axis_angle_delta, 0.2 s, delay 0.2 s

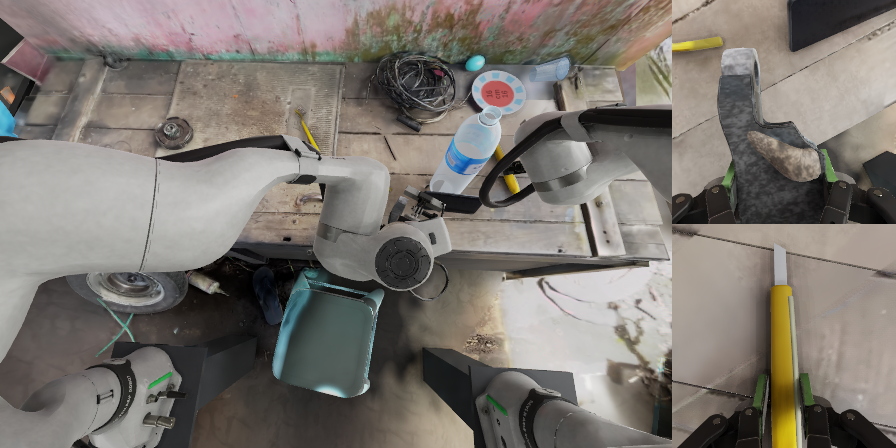R 608 -493 14, 36 10 -93, 26 -97 0, 31. L 377 -163 74, 34 -16 -93, -43 -90 0, 66. Camera 213 -36 727, 28 4 -96, 6 -100 -3

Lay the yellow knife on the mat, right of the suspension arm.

right position: 0.1 -0.1 0.0; rotation: 0.91 -0.25 0.33 0.1; gripper: 0.0
left position: 0.0 0.0 0.0; rotation: -0.17 -0.49 0.85 0.1; gripper: 2.6
